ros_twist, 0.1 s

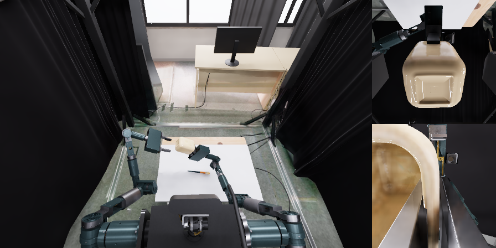R 510 25 326, 0 87 49, -1 49 -87, 5. L 512 135 380, 0 -87 -50, 100 0 -1, 80. Camera -77 34 1317, 64 -1 -77, -1 -100 1

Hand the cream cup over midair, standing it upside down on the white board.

right_twist: {linear: {x: 0.000, y: 0.000, z: 0.000}, angular: {x: 0.00, y: 0.00, z: 0.00}}
right_gripper: {position: 0.000}
left_twist: {linear: {x: -0.001, y: -0.058, z: -0.050}, angular: {x: 0.00, y: 0.00, z: 0.00}}
left_gripper: {position: 0.080}
